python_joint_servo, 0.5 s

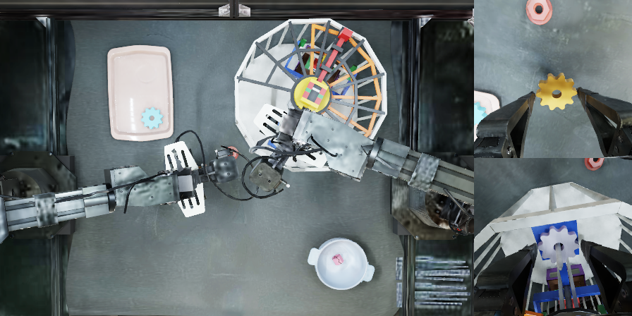R joints -23 9 11 3 70 -77, 136 -110 129, -4 1 -100, 58 82 -1, 52. L joints 7 11 24 1 49 -11, 51 99 54, 3 -9 -100, -96 -29 -1, 53. Camera 113 0 897, -3 -1 -100, 0 -100 1
right.servo_j([-0.396, 0.150, 0.195, 0.053, 1.215, -1.348])
right.gripper.move(0.052)
left.servo_j([0.123, 0.192, 0.417, 0.026, 0.861, -0.194])
left.gripper.move(0.053)

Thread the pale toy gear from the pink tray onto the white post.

right.gripper.move(0.040)
left.servo_j([0.034, 0.341, 0.227, 0.031, 0.891, -0.239])
left.gripper.move(0.040)
